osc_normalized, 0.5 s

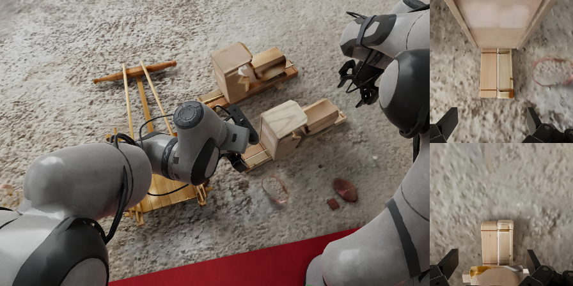R 456 -655 116, -1 11 -99, -100 -5 0, 88. L 431 -220 101, 1 -39 -92, -100 -5 1, 88. Camera 83 15 972, 42 -20 -89, -42 -91 0

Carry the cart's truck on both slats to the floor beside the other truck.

[-0.002, -0.003, -0.002, 0.000, 0.000, 0.000, -1.00, 0.000, 0.001, 0.002, 0.000, 0.000, 0.000, -1.00]
